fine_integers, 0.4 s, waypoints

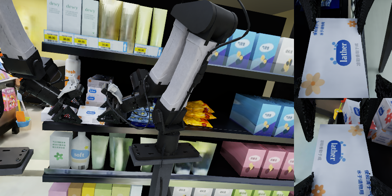R 199 -47 50, 30 82 -49, 93 -15 32, 55. L 201 23 47, 5 -82 -57, -94 14 -30, 76. Camera -415 -3 282, 92 -32 -24, -29 -95 14
19860,-4746,5004,-16687,-17253,-12860,5455,20124,2279,4679,14282,-19447,10638,7556

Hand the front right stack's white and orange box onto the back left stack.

19856,-4741,5003,-16685,-17254,-12859,4875,20747,1732,4588,14556,-19430,10736,6524
